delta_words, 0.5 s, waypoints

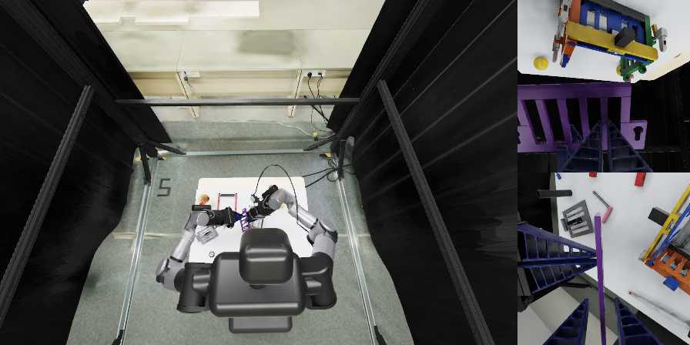R -58 1228 246, -62 76 -20, 75 65 16, 28. L -91 1244 278, 74 65 16, -25 5 97, 7. Camera 1440, 1 91 42, 100 -1 0

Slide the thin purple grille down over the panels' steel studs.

R left 7 down 10 near 2 tipaway 0 close 1 L right 0 close 7
